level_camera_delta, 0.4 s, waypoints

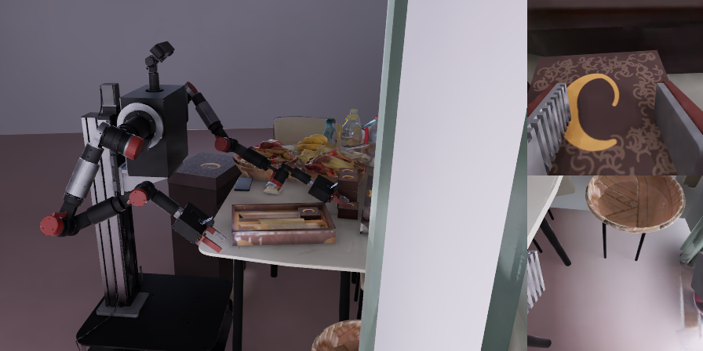R -145 745 1397, 78 62 -8, -8 -3 -100, 70. L 348 808 1882, 85 46 -25, -28 0 -96, 42. Camera 870, 0 34 94, 100 0 0

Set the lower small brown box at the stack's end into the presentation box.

L491503503499509502501
